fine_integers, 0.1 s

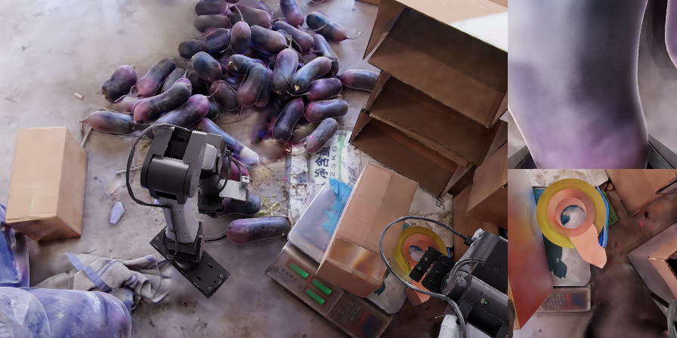R 275 -216 360, 39 3 -92, 8 -100 0, 97. L 161 322 35, -5 -13 -99, -74 -66 13, 58. Camera -92 -48 1213, 32 28 -91, 66 -75 0
27545,-21611,36011,-30637,-1245,-6283,9732,16138,32215,3467,27386,-12233,63,5760

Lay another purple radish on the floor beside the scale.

27535,-21612,35990,-30640,-1263,-6279,9820,15848,31759,3250,27099,-12231,392,1718
